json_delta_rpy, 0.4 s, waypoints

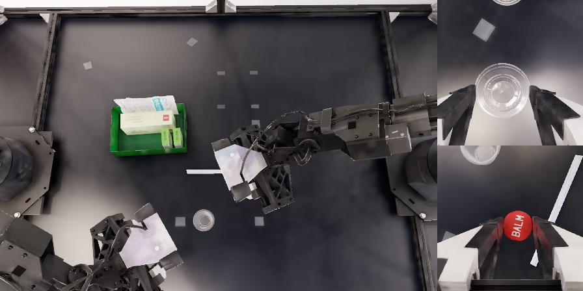R -33 -33 83, -21 47 -86, 92 38 -1, 25. L -156 120 90, 19 -29 -94, -85 -53 0, 45. Camera -131 -4 693, 27 1 -96, 0 -100 -1

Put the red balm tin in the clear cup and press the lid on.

{"right": {"position": {"x": -40.1, "y": 36.0, "z": 6.3}, "rotation": {"roll": 0.3, "pitch": -0.2, "yaw": 6.1}, "grip": 0.00}, "left": {"position": {"x": -0.1, "y": -0.2, "z": 0.0}, "grip": 0.68}}
